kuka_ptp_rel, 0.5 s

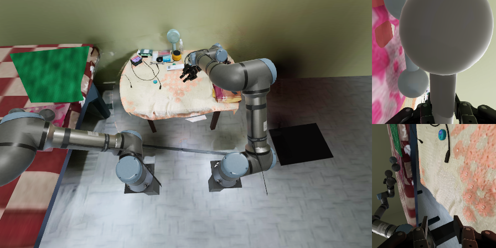R joints -79 -133 -73 -94 149 -25, 631 -26 616, -41 79 -45, 6 -46 -88, 44. L joints 8 -139 -64 -147 24 79, 292 892 661, 96 -26 -7, 7 0 100, 32. Camera -199 -15 1469, 48 -2 -88, -5 -100 -1

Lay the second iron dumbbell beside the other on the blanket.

R: GRIP(44.4)
L: PTP_REL {A1 -0.51, A2 -2.24, A3 2.51, A4 5.08, A5 0.20, A6 -5.24}
L: GRIP(0.0)
